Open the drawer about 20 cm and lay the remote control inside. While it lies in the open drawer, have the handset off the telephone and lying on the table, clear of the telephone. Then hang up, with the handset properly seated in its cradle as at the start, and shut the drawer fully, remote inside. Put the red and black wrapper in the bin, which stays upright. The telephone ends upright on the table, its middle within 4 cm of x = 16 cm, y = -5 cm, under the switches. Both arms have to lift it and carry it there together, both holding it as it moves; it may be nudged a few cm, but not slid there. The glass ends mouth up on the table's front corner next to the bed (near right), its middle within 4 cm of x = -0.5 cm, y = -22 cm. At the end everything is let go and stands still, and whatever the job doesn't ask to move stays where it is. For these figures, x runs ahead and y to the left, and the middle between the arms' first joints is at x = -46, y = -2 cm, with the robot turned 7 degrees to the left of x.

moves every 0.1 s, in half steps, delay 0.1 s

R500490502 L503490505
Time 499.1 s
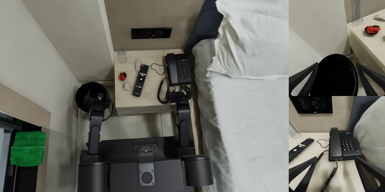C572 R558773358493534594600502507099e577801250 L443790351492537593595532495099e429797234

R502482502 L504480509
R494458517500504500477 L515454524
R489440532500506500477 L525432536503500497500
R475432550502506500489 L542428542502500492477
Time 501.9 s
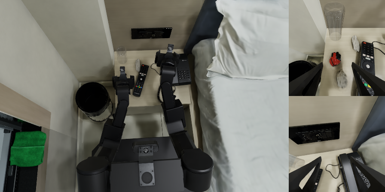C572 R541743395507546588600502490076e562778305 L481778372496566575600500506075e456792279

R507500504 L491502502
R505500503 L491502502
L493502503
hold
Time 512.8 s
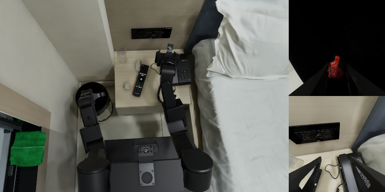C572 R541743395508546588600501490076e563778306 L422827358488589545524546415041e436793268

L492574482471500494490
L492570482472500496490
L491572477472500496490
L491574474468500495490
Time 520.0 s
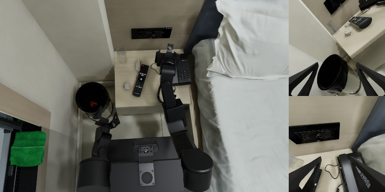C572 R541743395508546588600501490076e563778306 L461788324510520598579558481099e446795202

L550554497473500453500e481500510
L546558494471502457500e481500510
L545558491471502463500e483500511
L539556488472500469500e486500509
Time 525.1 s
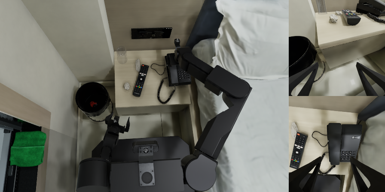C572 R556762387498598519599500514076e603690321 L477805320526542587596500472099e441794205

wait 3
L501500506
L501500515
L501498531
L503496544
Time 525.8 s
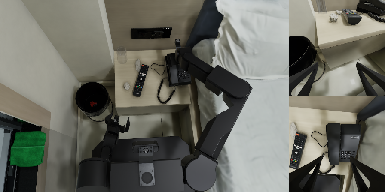C572 R557762387498598519599499514076e603690321 L477806321525543587596500472099e441795206

L505496544
L508498537
L518498522
L526496512
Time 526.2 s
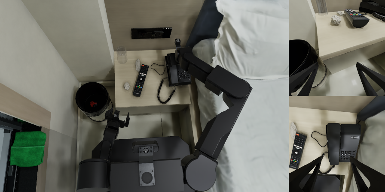C572 R557762387498598520599499514076e603690321 L477805328525543587596501472099e441797213

L538496506
L543496508
L548494506
L556494506
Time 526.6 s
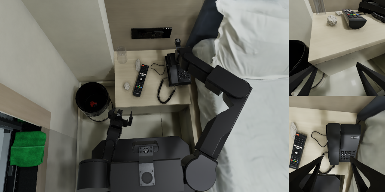C572 R557762387498598520599499514076e603690321 L481806329523543587597501474100e445798214

L560494505501506496500
L563494504501508494500
L562492499502512492500
L561492495500512492500e508504512
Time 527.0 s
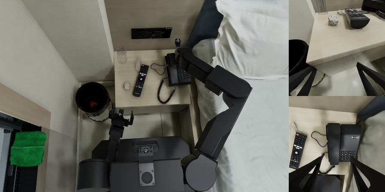C572 R557762387498598520599499514076e603690321 L481806330518544588598504478101e448799215

L561492483500512492500
L562492471502516492500
L563492446502516492500
L564492424499516494500
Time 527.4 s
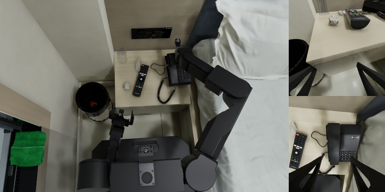C572 R557762387498598520599499514076e603690321 L481806329517543589598503479102e448798213

L565492408499516494500
L566490406500516492500
L563490428498516491500
L563490428498516491500
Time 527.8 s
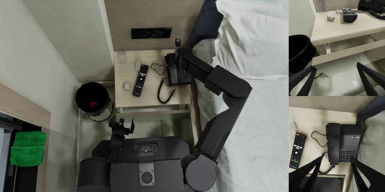C572 R557762387498598520599499514076e603690321 L482806316517543589598504479102e447794200

L562488422502516492500
L563490426500514492500
L564490422498514491500
L564488424500514490500
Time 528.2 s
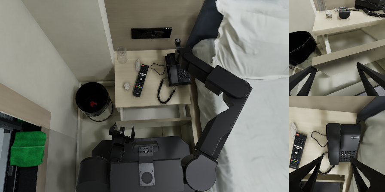C572 R557762387498598520599499514076e603690321 L483806304516543589598505479102e447788189

L563490430498516489500
L563490428496516489500
L563488430500516490500
L563490428498516489500
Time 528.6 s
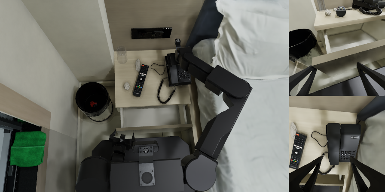C572 R557762387498598520599499514076e603690321 L483806294516543589598505480102e446781180

L561490436496516489500
L559488456498514489500
L559488466499514487500
L549488474499514487500
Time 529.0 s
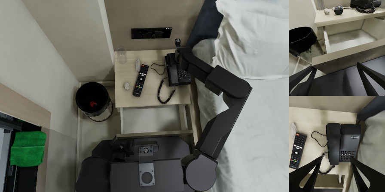C572 R557762387498598520599499514076e603690321 L484806286516543589598506479103e445775173

L539490474498514489500
L518490473498514489500
L500492473496512489500
L500500500500500500500
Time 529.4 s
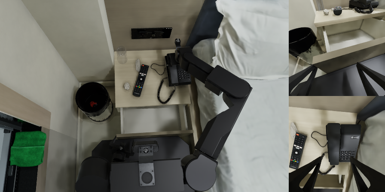C572 R557762387498598520599499514076e603690321 L484806285519542589597504477101e444774173

L500500500500500500500
L511496506499494485500
L502494502
L502496502
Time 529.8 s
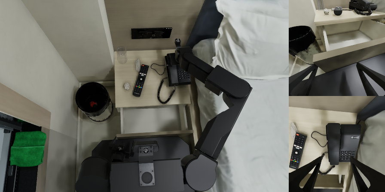C572 R557762387498598520599499514076e603690321 L484806284520543588597501477100e442773172

L502496502
L492486492500508498500
L484478480501514496500
L483454486502510500500
L485436493
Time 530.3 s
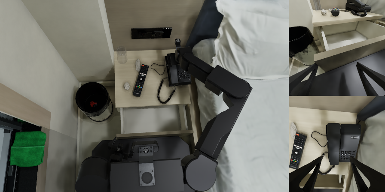C572 R557762387498598520599499514076e603690321 L483805282526543586596500471100e437772173

L501404515504502499472
L509392526504508499472
L524384550509518498485
L537386572511526496500
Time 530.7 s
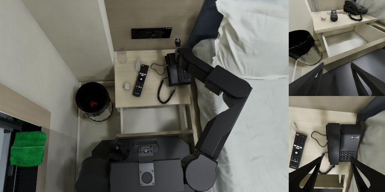C572 R557762387498598520599499514076e603690321 L484792283530548582594499466070e435773176

L543390583513530497500
L547396582513532499500
L544404577513532499500
L543410573511530498500
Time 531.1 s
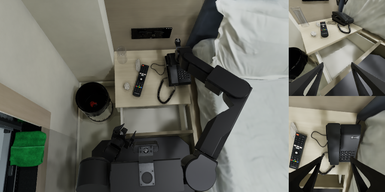C572 R557762387498598520599499514076e603690321 L493775298548547574584499446072e432791205

L533432554508522500500
L528448541507516495500
L517482518498508498500
L506496510
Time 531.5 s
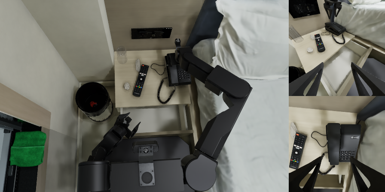C572 R557762387498598520599499514076e603690321 L499763307559544568575501434072e432798233

L505496503
L504498501
L504498501
L504498501
hold
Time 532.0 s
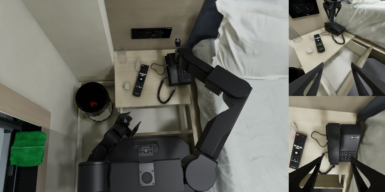C572 R557762387498598520599499514076e603690321 L499763308559544567575501433072e432798235

hold
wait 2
L503500505e501500506
L512504519495502497500e500500529
L526510539491504494500e499498559
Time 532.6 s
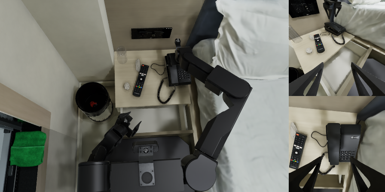C572 R557762387498598520599499514076e603690321 L500763309560544567575500434072e433798237

L543514557485506493500e498494592
L553522567480508496500e497486614
L560526579477508501500e499474635
L561534587472504506500e499460645
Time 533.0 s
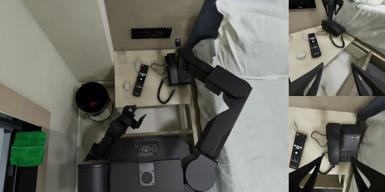C572 R557762387498598520599499514076e603690321 L508766320563548560573488433072e433796254

L559538593471502512500e499442651
L548540597471496518500e499426651
L531538603474490525500e501410646
L514534605476484527500e503398636
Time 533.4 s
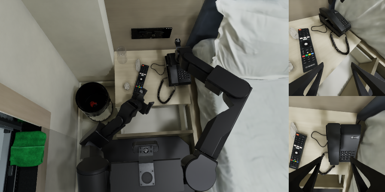C572 R557762387498598520599499514076e603690321 L518773338558564550576481438072e433784283

L495528607479476530500e504390622
L477518605485472531500e505386606
L464508599488470528500e505390587
L452496590492470525500e503398568
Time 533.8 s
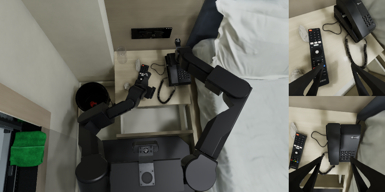C572 R557762387498598520599499514076e603690321 L517777358535580549588489455072e434763306

L450490577495472521500e503414550
L458488558497478516500e502434535
L474494533498486510500e502460519
L489500512497494503500e500482508
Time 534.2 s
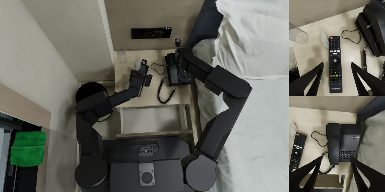C572 R557762387498598520599499514076e603690321 L508774372516584552596500472072e435748316

hold
hold
hold
hold
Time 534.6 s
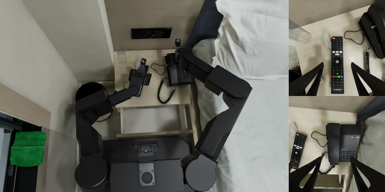C572 R557762387498598520599499514076e603690321 L507775373514585551596501473072e435746317

hold
hold
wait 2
L500506500498500502500
L500514498496500501500
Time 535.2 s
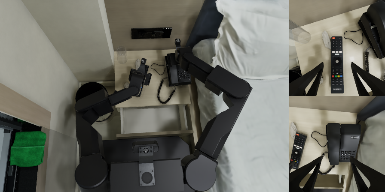C572 R557762387498598520599499514076e603690321 L507775373514585551596500473072e435746317

L500532498489500504500
L499550496485500505500e507486508
L497562495483498504500e507488508
L489556502490498510500
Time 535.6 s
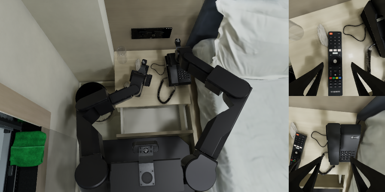C572 R557762387498598520599499514076e603690321 L508782371514589543596499473072e436745318

L491544504493496505500
L498542498
L503534495
L500532490e500500500
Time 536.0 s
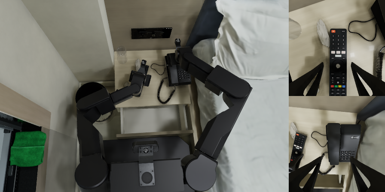C572 R557762387498598520599499514076e603690321 L507787373510590541597501474072e437745318

L500520492496500499460e497492503
L494508499500502502460
L495494505502500500472
L493496505500498500485
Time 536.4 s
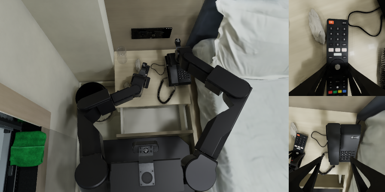C572 R557762387498598520599499514076e603690321 L508792371511592539596500473046e438745318

L493496505500500500485
L493496505502500500485
L493486503
L493476503
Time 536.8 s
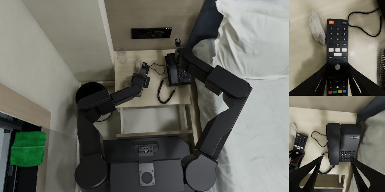C572 R557762387498598520599499514076e603690321 L508792372511592539596500473046e437745318

L497454497502502500490
L505438489502508498490
L512440472502520498490e479450512
L515454458502526498490e474452507
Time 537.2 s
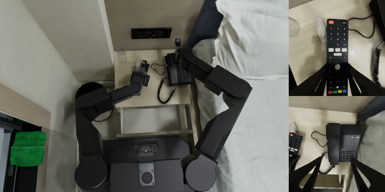C572 R557762387498598520599499514076e603690321 L508784371512592537596500471046e436740320

L514476446505534503490
L524496429500540500490
L526508420498542500490
L523508421498542500490
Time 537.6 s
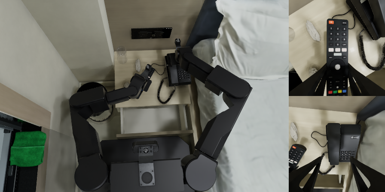C572 R557762387498598520599499514076e603690321 L511778361520591536587501450046e431734320

L522512421498542500490e477488495
L522514421498540500490e480486496
L517508424502542502490
L522496429502542498490
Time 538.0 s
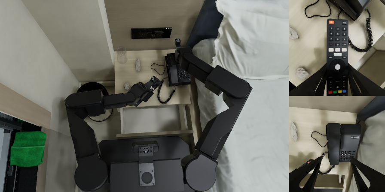C572 R557762387498598520599499514076e603690321 L516781347528592528569500428046e428733319

L520500427500540500490
L519504424498540500490
L519502424498540500490
L518502428500540500490
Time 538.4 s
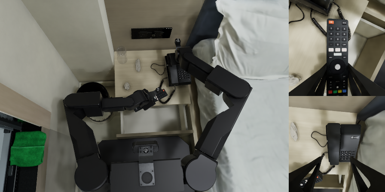C572 R557762387498598520599499514076e603690321 L520781334535592519546500411046e426733319

L510502453500524498490
L509502457500522498490
L510502453500526500490e505490505
L511502451498526500490e507490506
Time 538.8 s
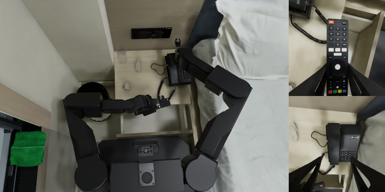C572 R557762387498598520599499514076e603690321 L523782325539591512529501404046e426732319

L509498467500516500490
L510498472500512500490
L511498470500516500490
L514498466500518498490
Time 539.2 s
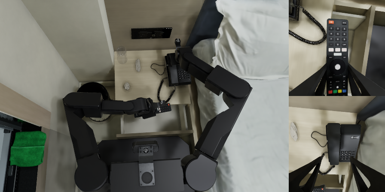C572 R557762387498598520599499514076e603690321 L524782320539592508519500402046e427731319

L513498470500514498490
L512498472500512498490
L513498476500512498490
L513498476500512498490
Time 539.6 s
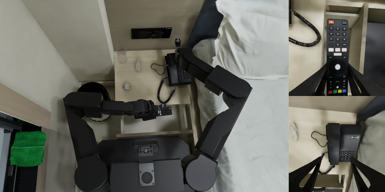C572 R557762387498598520599499514076e603690321 L524782317540592505513500401046e428731320

L511498476500512500490
L511498478500510500490
L510496482500508498490
L507498485500506498490
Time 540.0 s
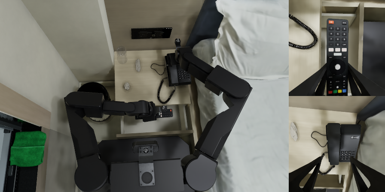C572 R557762387498598520599499514076e603690321 L525782315540592504509500400046e428730320

L505498487
L505498487
L505498487
L505498489
